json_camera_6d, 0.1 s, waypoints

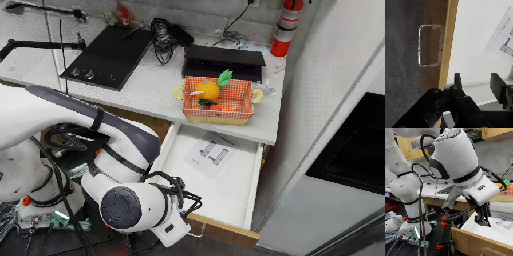R -31 218 736, 25 26 93, 14 -96 23, 43. Camera 985, 0 -61 -79
{"arm": {"position": [-0.031, 0.218, 0.736], "rotation": [-0.959, -0.076, 0.275, 0.143, -0.962, 0.233], "gripper": 0.043}}

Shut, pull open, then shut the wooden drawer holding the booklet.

{"arm": {"position": [-0.033, 0.317, 0.773], "rotation": [-0.920, -0.174, 0.352, 0.192, -0.981, 0.016], "gripper": 0.032}}
